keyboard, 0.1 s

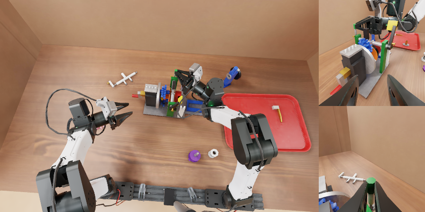R 92 674 453, -75 -1 66, 66 2 75, 11. L -117 687 283, 89 13 43, 44 -2 -90, 40. Camera 868, 1 92 40, 100 -2 0

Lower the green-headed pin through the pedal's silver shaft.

R> f2 x11
